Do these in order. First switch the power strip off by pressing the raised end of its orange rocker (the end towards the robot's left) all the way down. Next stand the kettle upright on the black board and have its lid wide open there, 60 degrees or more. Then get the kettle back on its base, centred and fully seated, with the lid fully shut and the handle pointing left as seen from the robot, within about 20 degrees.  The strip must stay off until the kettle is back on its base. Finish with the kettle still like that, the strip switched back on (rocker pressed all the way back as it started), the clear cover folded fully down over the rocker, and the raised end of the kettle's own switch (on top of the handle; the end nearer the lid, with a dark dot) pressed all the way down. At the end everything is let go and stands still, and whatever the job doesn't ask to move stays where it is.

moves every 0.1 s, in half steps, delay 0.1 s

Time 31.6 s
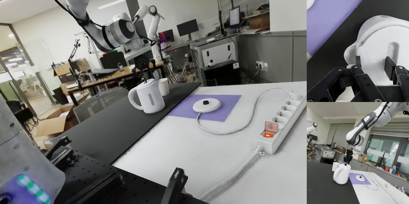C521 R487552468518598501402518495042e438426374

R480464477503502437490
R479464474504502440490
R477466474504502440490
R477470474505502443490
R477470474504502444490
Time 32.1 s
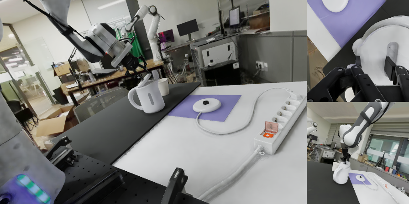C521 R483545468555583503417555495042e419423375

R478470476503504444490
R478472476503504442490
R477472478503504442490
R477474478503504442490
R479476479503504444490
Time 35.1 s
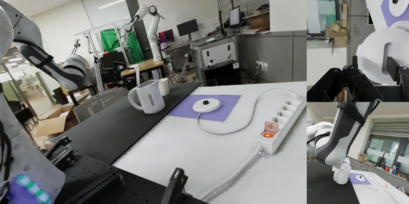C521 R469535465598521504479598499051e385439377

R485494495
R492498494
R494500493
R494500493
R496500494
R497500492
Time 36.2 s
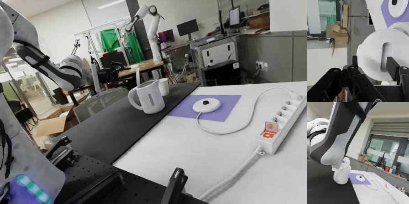C521 R466535464598521504479598499051e384438376

R503502504
R500504504
R500504504
R500504504
R500504504
R500502504
R500502504
R500502504
R500502504
R500502504
R500500504
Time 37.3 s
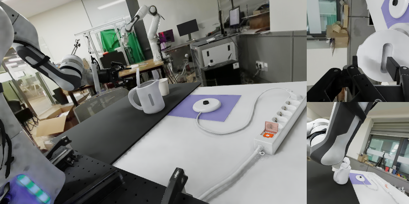C521 R467535464598521504479598498051e384438376

R500500504
hold
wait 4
R500500500510504507460
R500502500518506513460
R502502501534510525460
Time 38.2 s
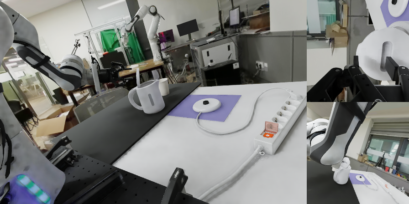C521 R467535465597522504478598500043e384438376

R503500499546514533463
R511498496554520541473
R519498489555524546483
R531502482553528547493
R540504477551530546500
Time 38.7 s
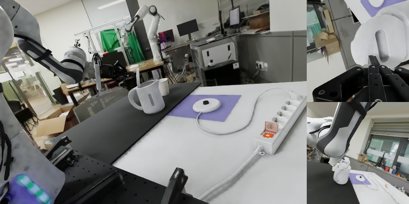C521 R468536469592539504462588528000e388434376

R542508476551532546500
R542510476552534545500
R536514475550538544500
R532518475547540545500
R525522476546542544500
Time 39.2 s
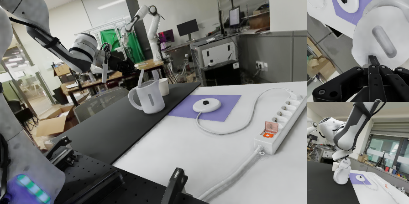C521 R478537469580560503451562561000e399427375

R522524477546544544500
R515528478545548541500
R510530478541550539500
R505532480539550539500
R503532484538552536500
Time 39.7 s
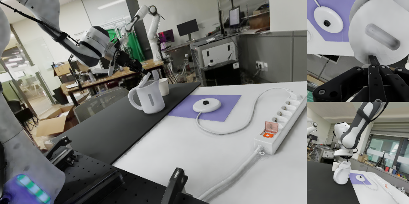C521 R485542468565576502461531587000e408425376

R501530485536552535500
R499530488534550532500
R497528492528548529500
R494526493526546525500
R493524497520536523500
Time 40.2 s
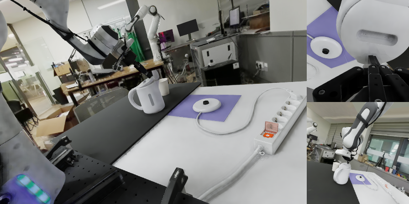C521 R489548467551586502486506599000e415426377

R493522497516530518500
R490524498511522514500
R490524498508518511500
R491526500506514510500
R491528500505512509500
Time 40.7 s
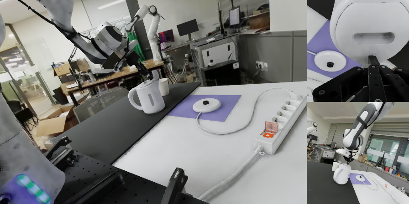C521 R489550466544590502500498600000e418426377

R493524501503510508500
R494518499504508506500
R491514500502506505500
R489512499502506505500
R489512499502506505500
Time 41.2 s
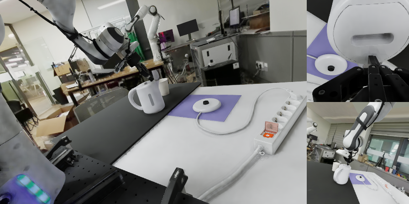C521 R490552466542591502503496600000e419427378

R490512498502506505500
R488512497
R489512495
R488512492
R488512492
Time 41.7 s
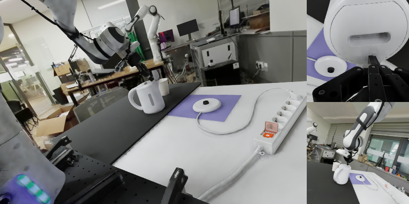C521 R490552467541591503505495600000e420427378

R488512492
R488500492497500501540
R488488492497500501540
R477472489497500501540
R468458485496500500540
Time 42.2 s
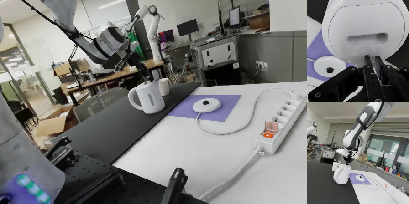C521 R489552468541591503505494600018e420427378

R438458481496502498540
R411462478495502496530
R386472470494502493521
R375480465494500490511
R381482461493502488500
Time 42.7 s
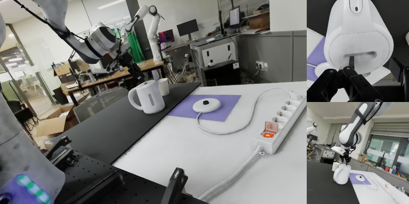C521 R476549470541591504505493600061e415424376

R395480459494502488500
R419484461494502488500
R440490463495502491500
R474502466495502491500
R502514468494502493500
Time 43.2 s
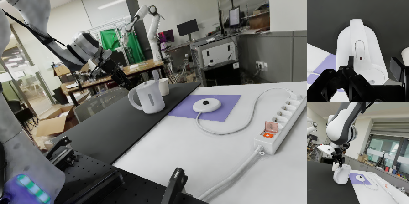C521 R455551468544590503505494600062e405423374

R525524472494502493500
R536532480497500492500
R540536486499500493500
R541538493
R539538497
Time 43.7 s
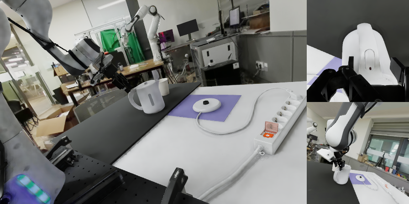C521 R457558465546589501506496600062e404426376

R538536500
R531528504
R525520508
R516508508
R509500509
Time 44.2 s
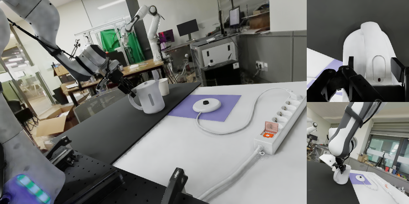C521 R462565464547588500506496600062e405431379

R506494507
R506492507
R506492505
R505492504
R505492503
R505494503
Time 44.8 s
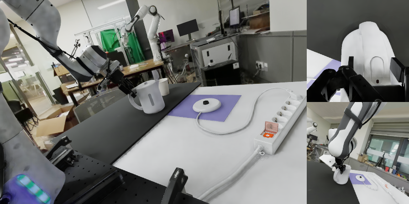C521 R462566465547588501506496600062e405432380

R506494501
R504494500
R504496500
R503496499
hold
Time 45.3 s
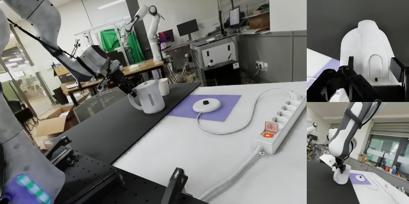C521 R463565465547588501505496600062e405432380

hold
hold
hold
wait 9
R499498497500500500460
R499500497500500500460
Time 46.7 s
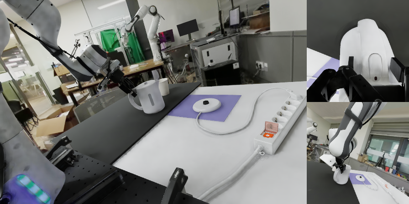C521 R463565465547588501505496600060e405432380

R499500497500500500460
R499500497499500502460
R500500496499500502462
R500500496499500502471
R500502496499500502481
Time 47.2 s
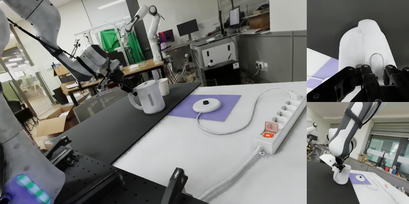C521 R463565466547588502505495600018e405431380

R500502496499500502483
R500502496499500502483
R500502496499500502483
R500502496
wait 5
R500488500
R499474502
R501448503
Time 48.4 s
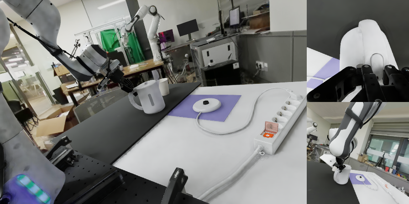C521 R463565465547588501506495600017e405431379

R500424504
R517406501498504499490
R535398497498510499490
R573416486499520497490
R604440477499526497490
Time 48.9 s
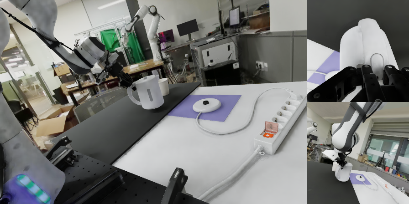C521 R465555464546589500509495600017e407426376

R631462467499534497490
R645478465497538496490
R652482470497542496490
R653482480497542496490
R655484490498542495490
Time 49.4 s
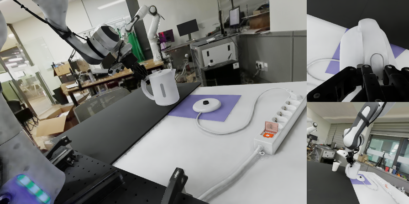C521 R489551454544589489532496595017e416424376

R658488493498542495490
R652490497499540493490
R647492499497538492490
R631492505497532492490
R616492509496528494490
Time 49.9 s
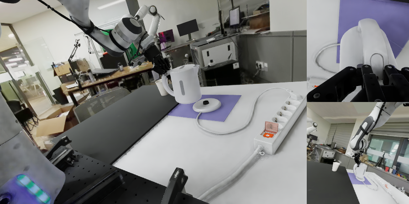C521 R516551445538590478557496582017e428430379

R590500516496522494490
R573506519496518494490
R547520527496510494490
R528530529496506494490
R514530531496504494490
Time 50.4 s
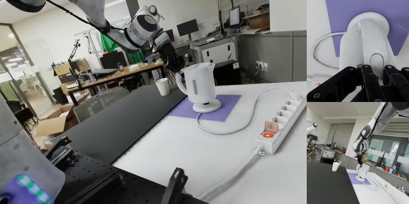C521 R531553442535589473567496574017e436438382

R507528532496502494490
R505514531498502495490
R508502530501502494490
R508492530501502494490
R509488528501502494490
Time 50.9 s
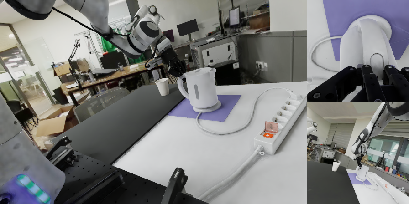C521 R531559442535589471567498574017e437443384

R509488528501502494490
R507490528501502494490
R506492525
R505494518
R505496509
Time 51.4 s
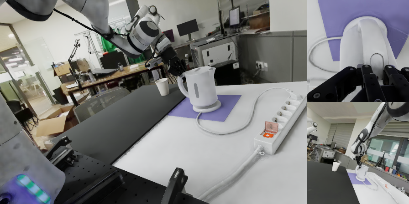C521 R532558445536589472567496574017e437444385

R504496502
R504496497
R503496495
R502496496
R499496497
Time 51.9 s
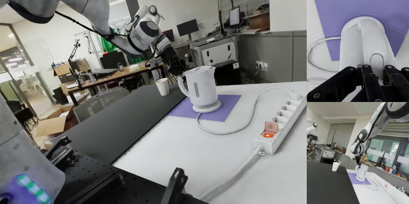C521 R533558446537588471568495573017e438445385

R496498498
R496498498
R496498498
R498502499
R500508500499498497490
R501512498
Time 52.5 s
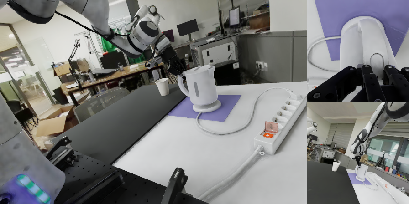C521 R532558447537588471568495574017e437445385

R503516499500498496490
R504520500
R505520503
R507522503
R508522506
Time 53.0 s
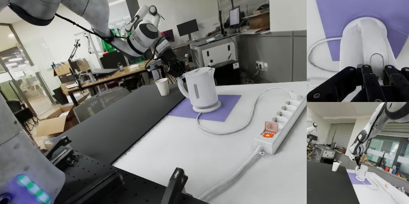C521 R532560446538587470568496574017e437446386

R508528506
R508532506
R508532506
R508532506
R508532506
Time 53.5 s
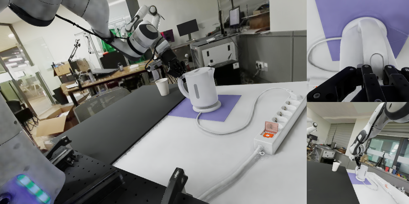C521 R532560446539587470568496574017e436447386

R507530503
R506528505
R506520505
R504512506
R504512506
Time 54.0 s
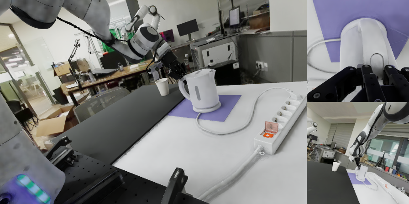C521 R532563446540587470567495574017e437448387

R504512506
R503512504
R501510503
R499510502
R497510501
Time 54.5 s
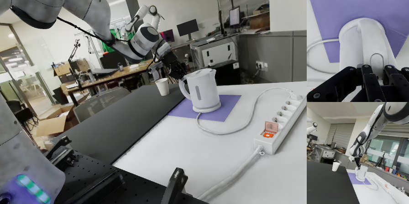C521 R533563446540587471567494574017e437448387

R497510501
R497510501
R497506501499500502540
R498502499499500502540
R496502498499500502540
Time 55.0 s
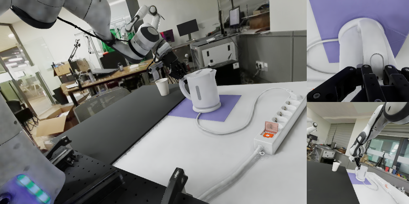C521 R533563447540587471567494574022e437449387

R496500500499500502536
R493496501499500502526
R493494501499500502517
R491494500498500504508
R492494498
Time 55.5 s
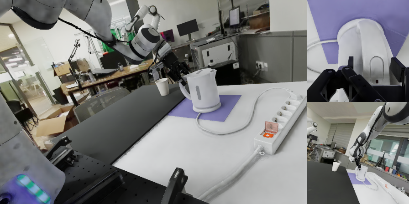C521 R534564447541587472566493574062e437449387

R488482501
R484472501
R474452508
R466434510
R458420513
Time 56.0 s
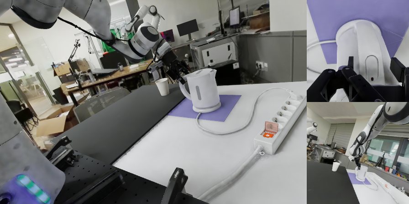C521 R533561449540587473566493574062e437448386

R452412513
R467430500501496512460
R482450487503492521460
R498476472507488528460
R502496463509488533460
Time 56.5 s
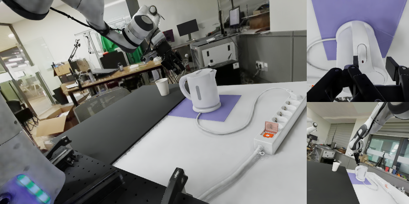C521 R529550454537589476565493576044e436442384

R501504465508488530461
R497506474509488527471
R487504485507490519481
R480502491505492513491
R477502493503494508500
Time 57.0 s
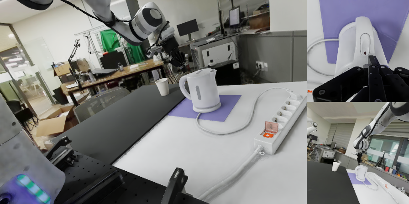C521 R533550450526595480562499578000e443438380

R477500493502496505500
R480500491502496505500
R481500489502498505500
R485498489
R487498490
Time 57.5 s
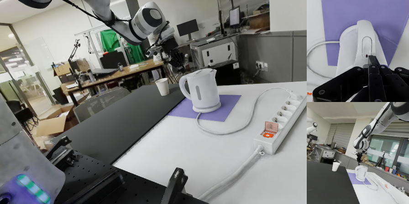C521 R531550450524595482561500579000e443438380

R492498494
R495500497
hold
hold
R506500501
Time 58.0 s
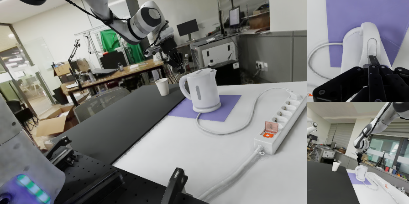C521 R529550449523596482561500579000e442436379

R506500501
R506500501
R506500501
R506500501
R504500502
R503502504
R503502504
R503502504
R503502504
R503502504
R503502504
R503502504
R504508502
R506512501
R507516499
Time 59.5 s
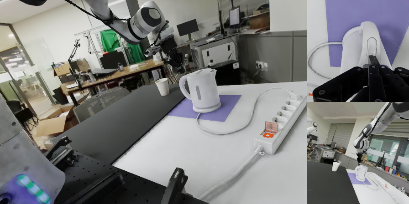C521 R530550449523596482561500579000e442436379

R507518499
R509520500
R510520498
R510522498
R511522496
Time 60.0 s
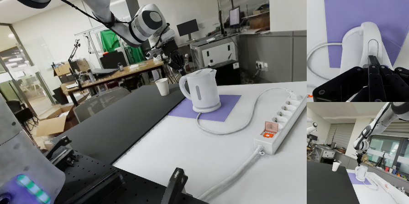C521 R531553448523595482561500579000e443437380

R510520498
R508520497
R508520497
R509520495
R509520495
R509520495
R509520495
R509520495
R509524495
R512528494
R512530494
R512534493
R512534493
R512534493
R512534493
R512534493
R512534493
R512534493
R512534493
R512534493
R509518495
R505504498
R497476501
R491448505
R495434482507504508500
R496424452510508516500
R508442400520514527500
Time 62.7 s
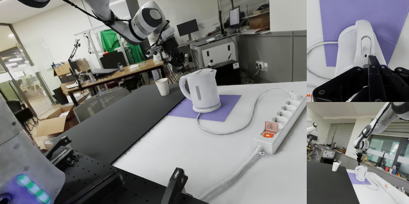C521 R532549450524596484561497579000e443436379

R519462358527518537500
R527478327535520543500
R529486319541522544500
R523494321542520542500
R518496327540518537500
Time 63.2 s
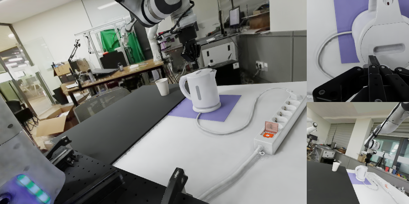C521 R543545424503600499572499569000e452425366

R516506337535514530500
R513514342530512525500
R513524347525508523500
R513532351519506520500
R518542356515502516500
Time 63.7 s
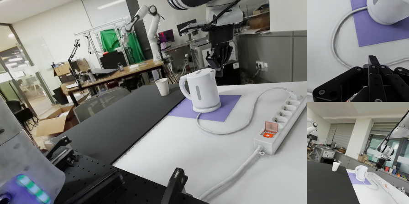C521 R553549390488598518580499560000e465420351

R523552358510500511500
R527562364507498508500e560528444
R529566370506496507500e563536446
R528562389506496505500
R533558407505496504500
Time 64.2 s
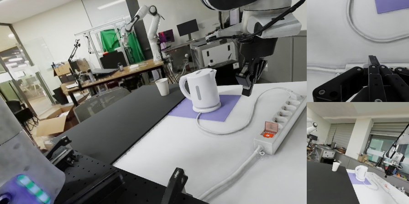C521 R560560360484596522581500559000e475424341

R528560440505498503500
R523562466505498503500
R515568492505498503500
R512572508
R511564514
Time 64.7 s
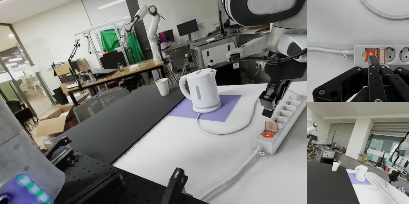C521 R564571347483596522581501559000e483432337

R511556514
R509548513
R510542511
R509536509
R507532508
